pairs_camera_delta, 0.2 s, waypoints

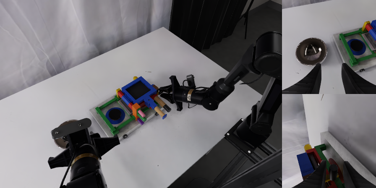R 98 -9 809, -73 -13 67, 28 84 47, 25. L -153 122 500, -30 -18 94, 93 -28 24, 30. Camera 697, 0 -61 -79

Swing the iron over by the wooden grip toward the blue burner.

R: position x=+8 y=+1 z=-7 rotation rx=+0.1 ry=+0.1 rz=+0.2 grip=+1 | L: position x=+0 y=+0 z=+0 grip=+1
